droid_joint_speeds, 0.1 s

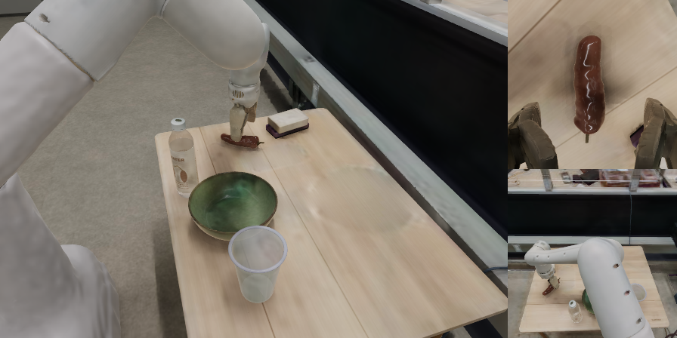R joints 23 55 49 68 -40 71 -71, 593 238 52, 0 0 -100, 64 76 0, 106. Camera 334 -622 621, 25 74 -62, 95 -32 0

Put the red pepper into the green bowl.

[0.02, 0.15, -0.02, -0.03, -0.10, -0.11, 0.08, 0.51]
